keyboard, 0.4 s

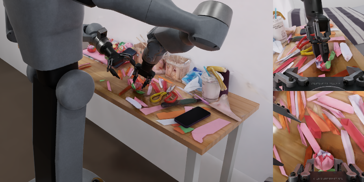R 8 634 1168, -26 89 38, 86 39 -32, 39. L -35 598 1217, 61 42 -68, -79 19 -59, 101. Camera 662, 0 49 87, 100 0 0

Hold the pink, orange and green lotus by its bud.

R> r9 i5 q6 l8 x1
